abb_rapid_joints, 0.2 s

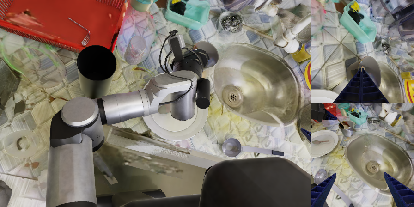R joints 83 -73 -66 -96 17 -61 3, 247 -513 212, 71 41 -57, 49 -87 -2, 103. L joints -74 18 -61 -86 16 62 -25, 527 -162 117, 76 -39 -52, 8 -73 68, 2. Camera 153 196 842, 24 -27 -93, -8 -96 26
T_ROB_R: MoveAbsJ [83.1,-73.4,-65.9,-95.6,17.5,-60.6,2.9], vmax, fine, tool0;
T_ROB_R: g_MoveTo 103.4;
T_ROB_L: MoveAbsJ [-74.2,17.6,-61.1,-86.2,16.1,62.1,-24.8], vmax, fine, tool0;
T_ROB_L: g_MoveTo 2.3;

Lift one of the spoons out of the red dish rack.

T_ROB_L: MoveAbsJ [-74.3,22.0,-62.5,-91.3,11.2,56.5,-19.4], vmax, fine, tool0;
T_ROB_L: g_MoveTo 0.0;
